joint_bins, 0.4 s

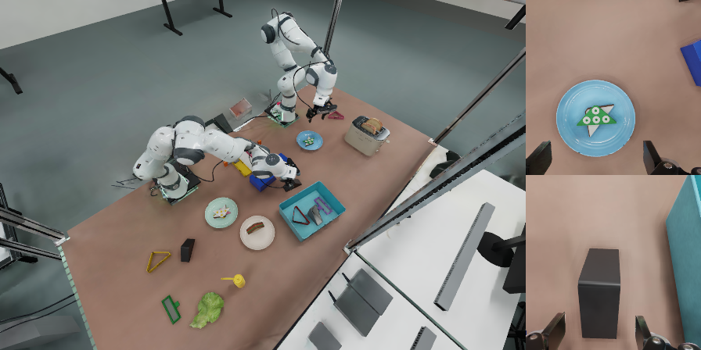R joints 28 38 20 -107 -4 162 -30, 486 18 72, 11 36 -93, 97 -26 2, 67. L joints 8 -35 -26 -150 -16 117 19, 343 398 271, 0 0 -100, -42 -91 0, 84. Camera 871 -572 1204, -40 38 -83, 68 73 0

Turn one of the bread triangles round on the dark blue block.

126 126 129 126 128 127 128 203 128 128 128 128 128 128 128 255
